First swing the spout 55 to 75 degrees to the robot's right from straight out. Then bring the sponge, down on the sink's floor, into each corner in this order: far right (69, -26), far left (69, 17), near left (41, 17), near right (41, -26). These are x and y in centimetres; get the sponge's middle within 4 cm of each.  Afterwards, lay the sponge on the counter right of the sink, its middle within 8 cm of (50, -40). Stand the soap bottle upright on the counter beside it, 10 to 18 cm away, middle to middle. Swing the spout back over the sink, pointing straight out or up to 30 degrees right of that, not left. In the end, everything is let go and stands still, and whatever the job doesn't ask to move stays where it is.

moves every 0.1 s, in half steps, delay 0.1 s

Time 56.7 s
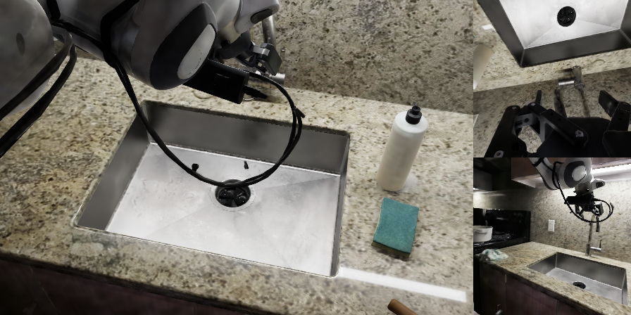C547 R506630424523585547411499546089e431555293

R494504483
R495500491
R496498498
hold
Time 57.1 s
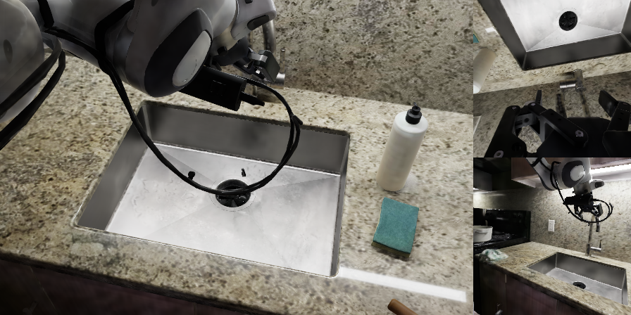C547 R505631421524585546411500546089e429555292

R503500505
R503500505
R503500505
R503500505
R503500505
R503500505
R503500505
R503500505
R503500505
R503500505
R503500505
R503500505
R503500505
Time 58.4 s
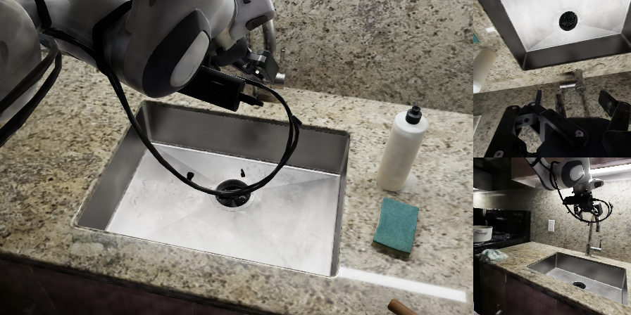C547 R505631421524585547411500546089e429555292

R502500503
hold
hold
hold
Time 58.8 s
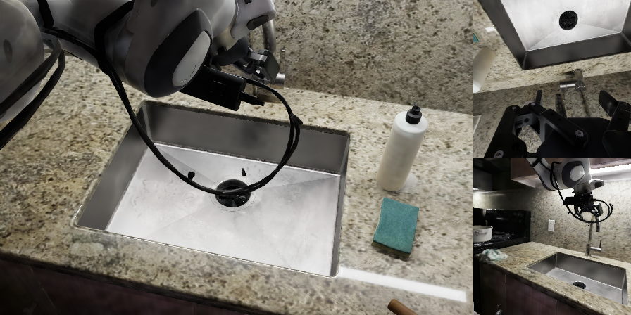C547 R506631422524585547411500546089e429555292

hold
hold
hold
hold
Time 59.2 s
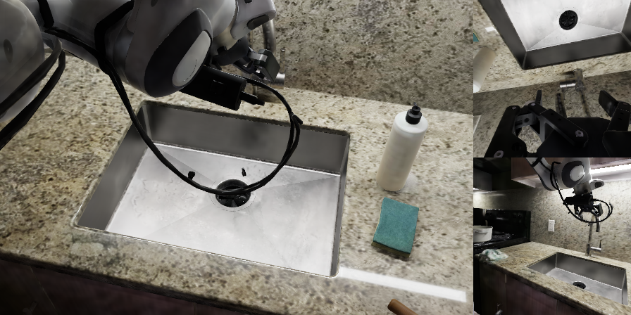C547 R506631422524585547411500546089e429555292

hold
hold
hold
hold
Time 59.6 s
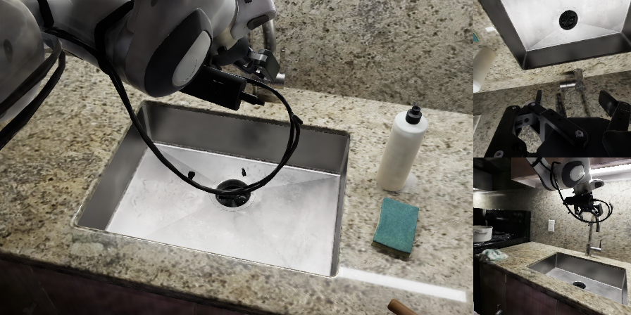C547 R506631422524585547411500546089e429555292

hold
hold
hold
hold
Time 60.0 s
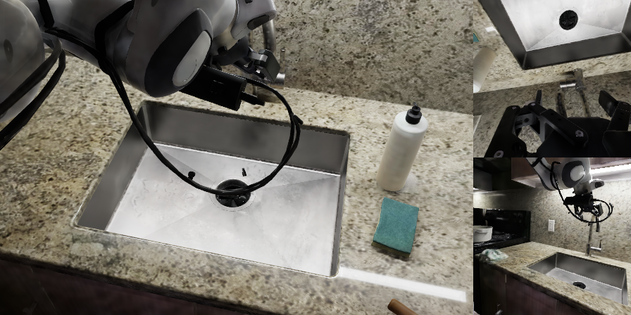C547 R506631422524585547411500546089e429555292

done
